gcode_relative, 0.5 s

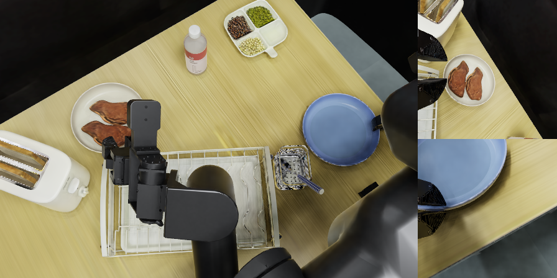R 146 -339 25, 16 30 -94, -47 -81 -34, 7. L 402 280 286, 66 4 -75, -38 -85 -38, 25. Camera 107 256 1056, 25 -17 -95, -56 -83 0

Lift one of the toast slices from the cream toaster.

T1 G91 G1 X-3.7 Y-6.7 Z22.6 A-0.3 B-0.2 C0.0 S24.2
T2 G91 G1 X36.3 Y62.2 Z-17.1 A-9.8 B-3.7 C24.6 S25.7
